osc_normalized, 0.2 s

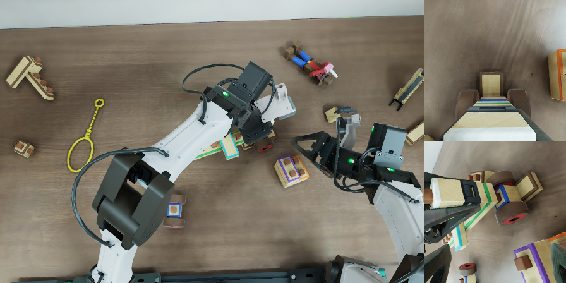R 295 -192 119, 52 66 -55, -13 -57 -81, 74. L 365 -106 100, 15 -49 -86, -95 -31 1, 31. Camera 29 31 896, 35 -1 -94, -3 -100 0

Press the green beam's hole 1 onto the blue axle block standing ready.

[0.000, 0.000, 0.000, 0.000, 0.000, 0.000, -0.59, -0.003, 0.004, -0.028, 0.006, 0.018, 0.001, 1.00]
